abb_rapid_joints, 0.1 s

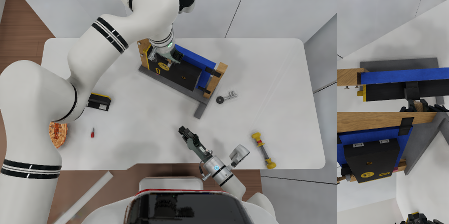R joints -33 117 -129 -80 -32 -35 124, 272 -41 128, 77 60 -21, -26 0 -96, 12. L joints -99 -95 121 34 103 85 167, 473 2 288, 22 -14 -97, -49 -87 1, 13. Camera 147 19 872, 25 -1 -97, -2 -100 1
T_ROB_R: MoveAbsJ [-32.6,116.6,-129.3,-79.7,-31.8,-34.7,123.6], vmax, fine, tool0;
T_ROB_R: g_MoveTo 12.2;
T_ROB_L: MoveAbsJ [-99.2,-94.9,120.5,34.4,103.4,85.1,166.6], vmax, fine, tool0;
T_ROB_L: g_MoveTo 13.4;

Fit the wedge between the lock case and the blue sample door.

T_ROB_R: g_MoveTo 12.3;
T_ROB_L: MoveAbsJ [-98.8,-95.3,120.7,34.5,103.6,84.6,166.7], vmax, fine, tool0;
T_ROB_L: g_MoveTo 0.0;
